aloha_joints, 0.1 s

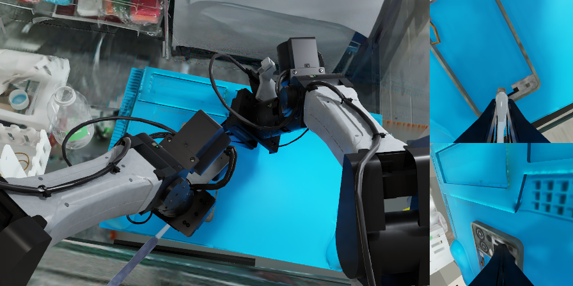R joints 14 137 102 -38 -40 26, 467 -23 21, 7 67 -74, -7 -73 -68, 0. L joints -36 109 68 -34 0 -5, 320 18 30, 21 -16 -96, -51 -86 3, 12. Camera 0 3 852, 47 -2 -88, 12 -99 9
[-0.626, 1.901, 1.195, -0.593, 0.005, -0.092, 0.13, 0.245, 2.391, 1.780, -0.661, -0.691, 0.453, 0.00]

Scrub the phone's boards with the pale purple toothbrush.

[-0.521, 1.845, 1.096, -0.585, 0.021, 0.032, 0.00, 0.250, 2.397, 1.778, -0.670, -0.673, 0.457, 0.00]
